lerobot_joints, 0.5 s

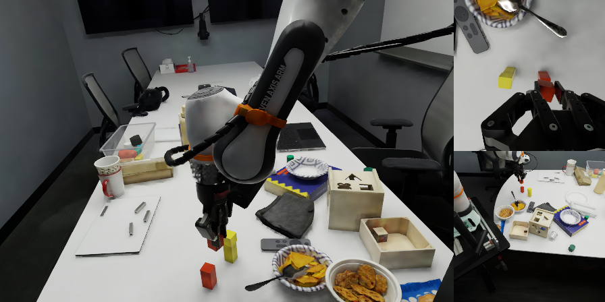R joints 4 28 15 -125 -17 154 11, 527 193 151, 2 1 -100, -32 95 0, 31. Camera 86 540 625, 68 -61 -42, -70 -71 -8
{"j1.pos": 4.1, "j2.pos": 28.2, "j3.pos": 14.7, "j4.pos": -125.2, "j5.pos": -16.7, "j6.pos": 153.7, "j7.pos": 10.6, "grip.pos": 35}

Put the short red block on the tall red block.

{"j1.pos": 6.8, "j2.pos": 37.6, "j3.pos": 13.6, "j4.pos": -116.2, "j5.pos": -19.2, "j6.pos": 152.4, "j7.pos": 11.9, "grip.pos": 0}
